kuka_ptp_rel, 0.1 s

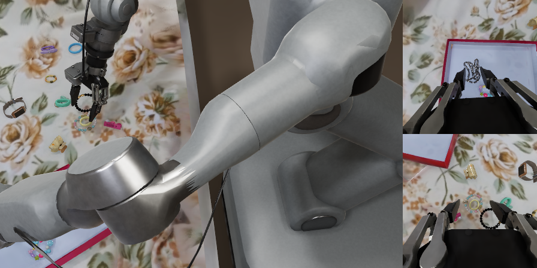R joints 8 36 -85 97 80 -20 10, 465 -161 51, 37 31 -88, 65 -76 0, 71. L joints -21 -61 98 -60 -81 21 23, 625 164 72, 24 -31 -92, -80 -60 0, 33. Camera 251 707 1146, -6 -57 -82, -99 10 0

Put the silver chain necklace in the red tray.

R: PTP_REL {A1 -0.03, A2 -0.06, A3 0.00, A4 0.00, A5 0.03, A6 0.04, A7 0.01}
L: PTP_REL {A1 1.18, A2 -0.50, A3 -0.04, A4 1.99, A5 -0.16, A6 -0.51, A7 0.50}
L: GRIP(27.2)
